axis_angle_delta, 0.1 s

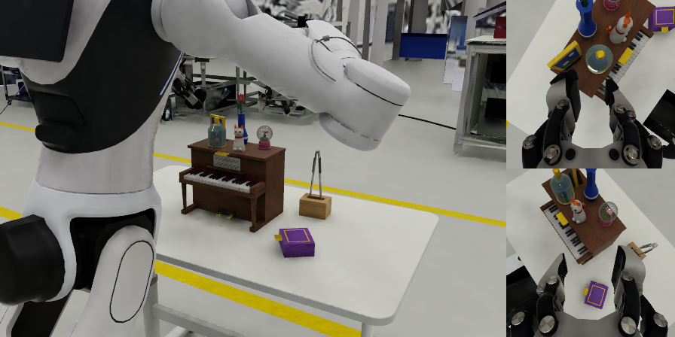R 373 -151 342, 43 63 -64, 82 -57 0, 60. L 405 103 319, 38 -53 -76, -81 -58 -1, 31. Camera -658 -730 565, 81 50 -31, 52 -85 0

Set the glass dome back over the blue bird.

right gripper: 6.1
left position: -1.2 2.3 0.8; rotation: -0.80 -0.59 0.00 3.2; gripper: 3.3
